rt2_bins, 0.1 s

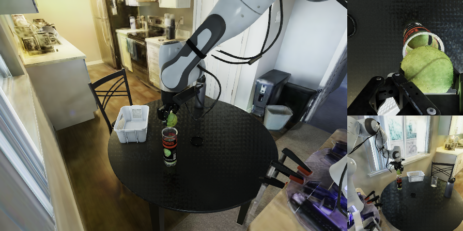R 616 248 277, 2 1 -100, -26 97 0, 60. Camera 64 635 752, 67 -50 -55, -60 -80 -1

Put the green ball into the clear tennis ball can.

0 128 128 128 128 128 128 197
